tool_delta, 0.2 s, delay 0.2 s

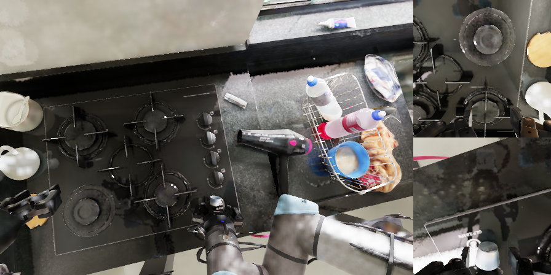R 88 646 -107, 4 93 36, -99 0 11, 55. L -306 467 -52, -6 94 34, -98 0 -19, 54. Camera 671, 9 98 15, 100 -10 0

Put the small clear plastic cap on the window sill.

R500499505500500500499 L500500500500500500499
